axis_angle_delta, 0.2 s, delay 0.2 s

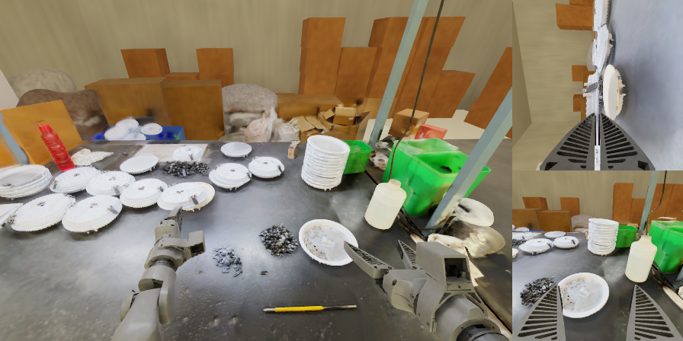R 208 -259 158, 92 1 -39, 1 -100 0, 119. L 405 291 93, 97 18 -16, -16 -3 -99, 4. Base. Camera -119 25 586, 84 0 -54, 0 -100 -1

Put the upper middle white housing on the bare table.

right position: 0.0 0.0 0.0
left position: -4.9 2.9 0.1; rotation: 0.10 -0.04 -0.99 3.8; gripper: 0.0
base: 0.0 0.0 0.0
